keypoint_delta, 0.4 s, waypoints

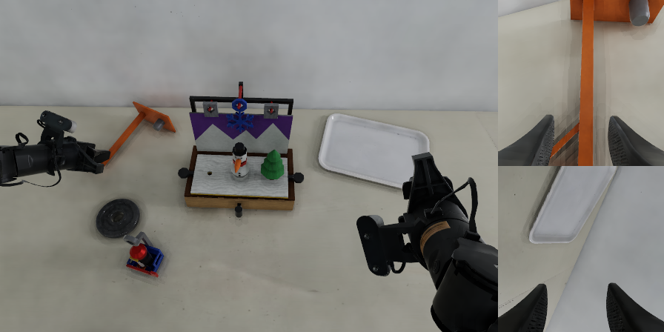R 254 394 226, 30 57 76, -31 -70 65, 43. L -364 582 458, 35 67 66, 88 0 -47, 41. Camera 628, 0 81 58, 100 0 0

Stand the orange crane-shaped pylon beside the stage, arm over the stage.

R501498498499503498499496503 L519527528507497497500497503
